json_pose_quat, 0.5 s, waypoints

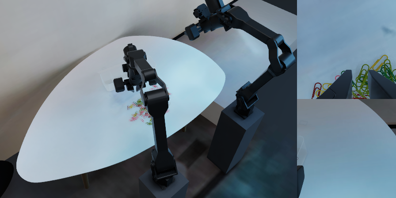R 357 -249 263, 75 1 -66, 0 -100 -1, 86. L 383 77 68, 17 -7 -98, -42 -91 -1, 12. Camera -321 611 1077, 48 -42 -77, -66 -75 0
{"right": {"position": [0.357, -0.249, 0.263], "rotation": [0.007, -0.912, 0.001, -0.410], "gripper": 0.086}, "left": {"position": [0.383, 0.077, 0.068], "rotation": [0.016, 0.972, -0.217, 0.090], "gripper": 0.012}}

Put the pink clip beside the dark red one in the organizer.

{"right": {"rotation": [0.007, -0.912, 0.001, -0.411]}, "left": {"position": [0.264, 0.135, 0.040], "rotation": [-0.004, 0.999, 0.044, -0.006]}}
